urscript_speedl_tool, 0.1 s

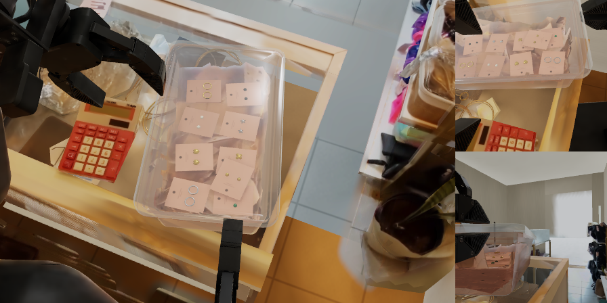R 12 601 170, 9 0 100, 0 100 0, 12. L -125 575 359, 46 89 -5, -88 46 10, 103. Camera 731, 1 90 43, 100 -1 0

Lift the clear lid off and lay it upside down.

speedl(in_tool([-0.002, 0.024, 0.003, 0.00, 0.00, 0.00]), a=5) # right
rq_move(255) # right
speedl(in_tool([0.000, 0.000, 0.000, 0.00, 0.00, 0.00]), a=5) # left
rq_move(0) # left
